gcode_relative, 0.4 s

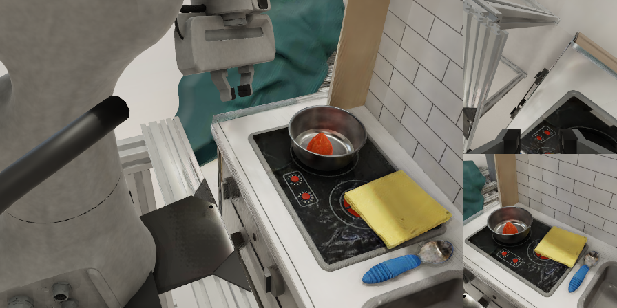R 248 207 97, -2 -58 -81, 80 47 -36, 31. Camera 49 -328 521, 24 68 -70, 94 -33 0

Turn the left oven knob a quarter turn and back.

G91 G1 X-12.9 Y7.4 Z-1.4 A-4.7 B8.2 C13.7 S37.9
